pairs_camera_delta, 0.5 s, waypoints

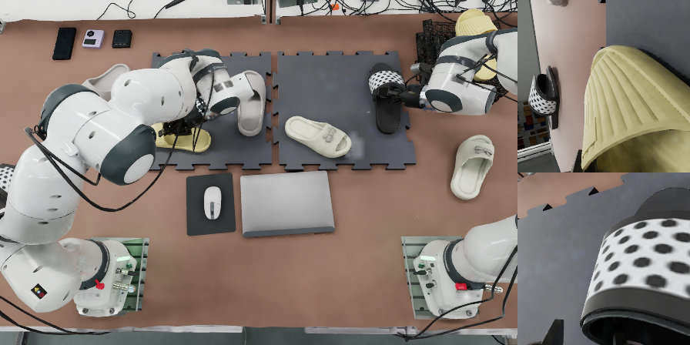R 429 -281 1096, -53 -26 81, 83 4 55, 41. L -331 -133 1057, -86 40 32, 46 32 83, 4. Camera 1036, -2 -32 -95

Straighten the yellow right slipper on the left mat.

R: position x=+27 y=+6 z=-66 rotation rx=+0.0 ry=+0.2 rz=+0.0 grip=+1 | L: position x=-1 y=+2 z=-1 rotation rx=-0.4 ry=-0.2 rz=-0.4 grip=-4
